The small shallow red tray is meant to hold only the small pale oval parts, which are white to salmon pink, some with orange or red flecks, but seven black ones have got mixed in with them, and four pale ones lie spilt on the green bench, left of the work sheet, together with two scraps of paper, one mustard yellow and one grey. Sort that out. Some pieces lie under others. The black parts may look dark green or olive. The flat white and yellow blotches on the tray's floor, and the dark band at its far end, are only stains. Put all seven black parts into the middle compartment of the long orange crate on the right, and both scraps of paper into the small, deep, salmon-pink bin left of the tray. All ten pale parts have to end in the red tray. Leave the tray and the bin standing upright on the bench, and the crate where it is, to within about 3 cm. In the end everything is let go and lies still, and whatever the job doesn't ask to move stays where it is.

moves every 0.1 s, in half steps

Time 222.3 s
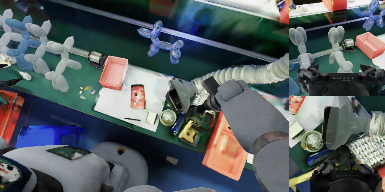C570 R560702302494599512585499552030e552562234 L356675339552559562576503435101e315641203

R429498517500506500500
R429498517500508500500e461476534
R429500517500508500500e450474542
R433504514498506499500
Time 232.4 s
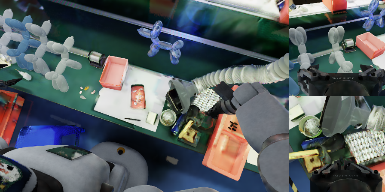C570 R574702297491599509574500568009e555565233 L356675339552559562576503435101e315641203

R573504484501496498500
R573504484501496498500
R573506484499496498500
R573506484499496498500
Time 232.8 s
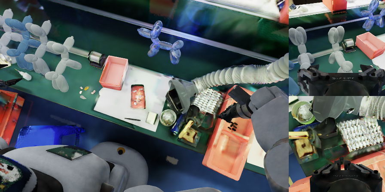C570 R588703293491599508571500571009e558569232 L356675339552559562576503435101e315641203

R573508486500496500500
R575508484500496500500
R575508484501496498500
R575508486501496498500
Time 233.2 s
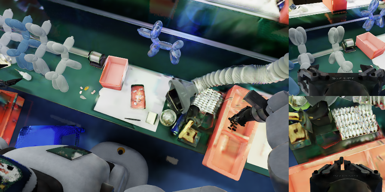C570 R600705290491599508568500573009e562573232 L356675339552559562576503435101e315641203

R573510484499496498500
R575512486499496498500
R570518489501494498500
R570526487501494498500
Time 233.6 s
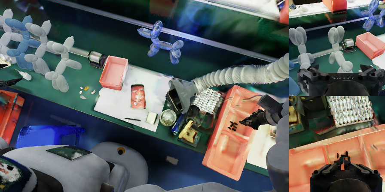C570 R614707287491599507565500576009e566581234 L356675339552559562576503435101e315641203

R562538487499494498500
R557546489
R544556492
R533560495
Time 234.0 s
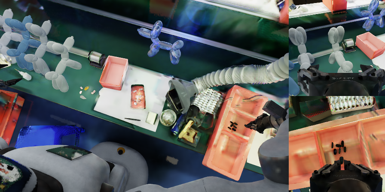C570 R626718284492599506563501578009e570593238 L356675339552559562576503435101e315641203

R519540499
R510534501
R509536505
R504540499
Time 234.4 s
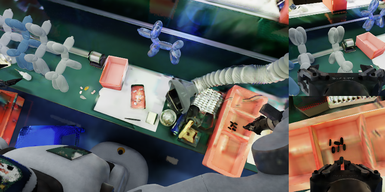C570 R628726283492600506563501578009e572600241 L356675339552559562576503435101e315641203

R506530502
R503522503
R503518505
R501516504
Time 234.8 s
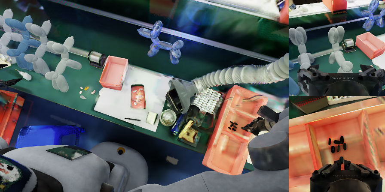C570 R628731283492600506563501578009e572603242 L356675339552559562576503435101e315641203

R501514504
R501512504
R500512506
R500512506
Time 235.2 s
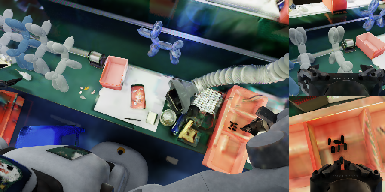C570 R628733283492600506563501578009e572605243 L356675339552559562576503435101e315641203

R500510506
R500504506502498501523
R500500506502498501523
R500500506500500500517
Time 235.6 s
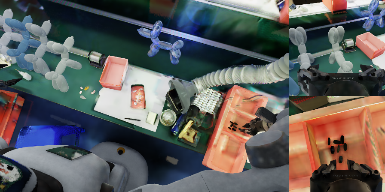C570 R628734283492599506563500578026e572606243 L356675339552559562576503435101e315641203

R501500504500500500505
R501500504
R499500504
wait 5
R500482500
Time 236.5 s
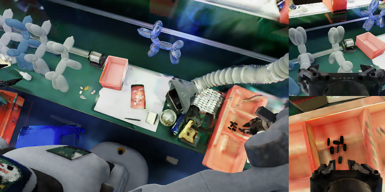C570 R628734284492599506563501578030e572606243 L356675339552559562576503435101e315641203

R500464500
R507446498
R509440492
R512440487501500498540
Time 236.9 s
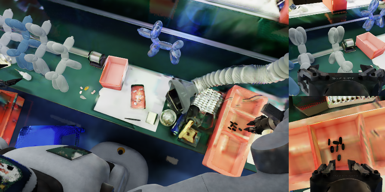C570 R628725284492599506562500578030e572600241 L356675339552559562576503435101e315641203

R515442485500500500540
R518444482500502500540
R524442482501502498540
R523448479500500500531
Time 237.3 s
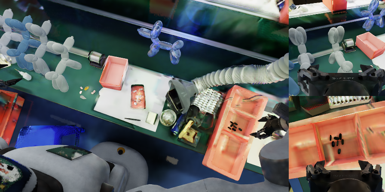C570 R631712281492599506562500578088e571594236 L356675339552559562576503435101e315641203

R521456483500500500519
R516476488501502498507
R508492494
R502500494
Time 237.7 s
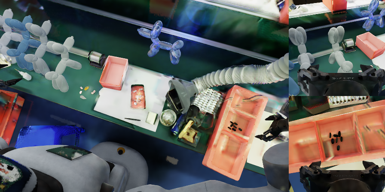C570 R634707280492599507563499578100e571592235 L356675339552559562576503435101e315641203

R502502494
R504502495
R504500495
hold
hold
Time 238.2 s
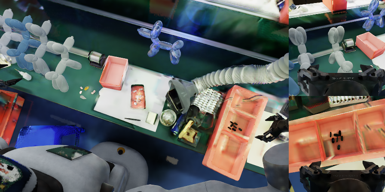C570 R634708279492599507563500578100e571592235 L356675339552559562576503435101e315641203

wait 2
L506502502e496500505
L522506509499506498500e491502518
L549512516499514498500e478504541
L571518522497520497500e470506562
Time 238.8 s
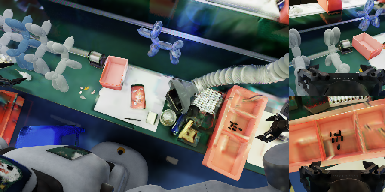C570 R634708279492599507563500578100e571592234 L360676341555559559573502431101e313641207

L589524524497526497500e465504579
L603528524496530499500e463502598
L617532519494534500500e463496612
L626536511493538504500e467488628
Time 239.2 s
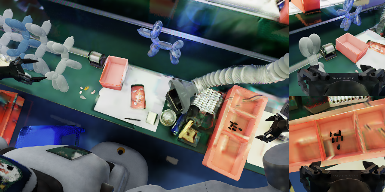C570 R634708279492599507563500578100e571592234 L382682346567560544556499417101e306641227

L626540503494540507500e475480636
L623544494493542510500e486470642
L611550484493542517500e497458647
L596554478494540521500e510444645
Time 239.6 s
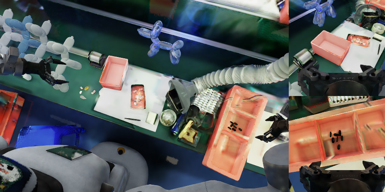C570 R634708279492599507563500578100e571592234 L410692344571569517525497403101e303633260

L579560473495538526500e522434640
L556562472498536529500e535424631
L532562476499534531500e545418619
L512558481501532534500e554414607
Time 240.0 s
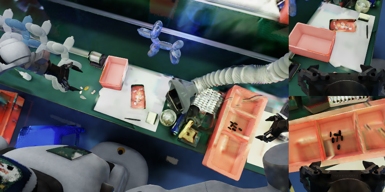C570 R634708279492599507563500578100e571592234 L421704338559581500502498400101e309620284

L488552492504528537500e561408593
L473546500504524537500e565412577
L462538510505518535500e564418560
L456530516508514531500e560426544
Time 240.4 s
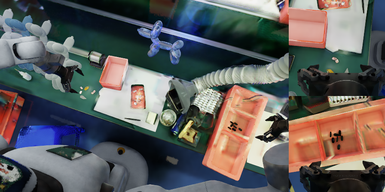C570 R634708279492599507563500578100e571592234 L415714338533594494484499401101e323600301

L455520518507512527500e555434533
L460512517506510523500e545446523
L468506516506506516500e535462514
L480504511504504509500e521478508
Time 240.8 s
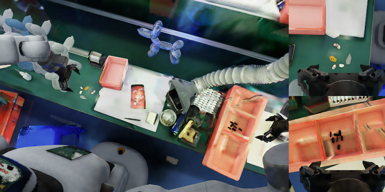C570 R634708279492599507563500578100e571592234 L408716341519598496477500403101e331590306

L493502504e507492504
hold
hold
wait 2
L497512503501506502460
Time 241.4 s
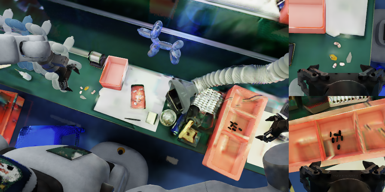C570 R634708279492599507563500578100e571592234 L408717342517598497476501403097e333589307

L494524505503514505460
L494528505502516507460
L494528507502514507460e543480525
L495528509503514505461e543480523
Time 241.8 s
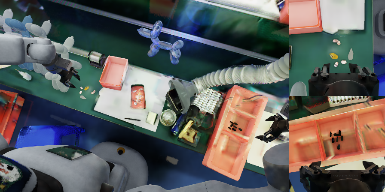C570 R634708279492599507563500578100e571592234 L407722343513599497465501406040e339587311

L491528508502514507474
L492528506502516507489
L497516503501510502500
L497518503501508502500
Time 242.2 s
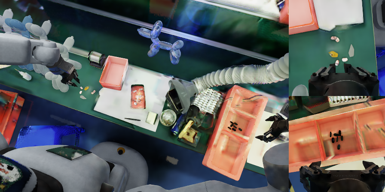C570 R634708279492599507563500578100e571592234 L406727344509600497457501410022e345586315

L496524507503512505500
L496528505502514507500
L498524508503514505500
L500516506503510503500
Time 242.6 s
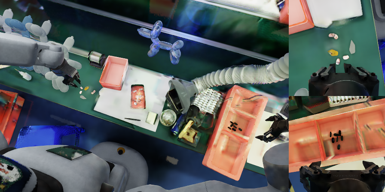C570 R634708279492599507563500578100e571592234 L404732345505600498448501414022e350587318

L498516506501508502500
L499518504501510502500
L499518504501510502500
L499514504501508502500
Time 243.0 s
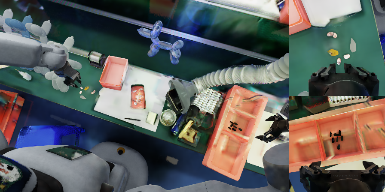C570 R634708279492599507563500578100e571592234 L404735346503600499443501418022e353588320

L497514503501506502500
L499514504501506502500
L498510501501506502500e519498507
L499508502
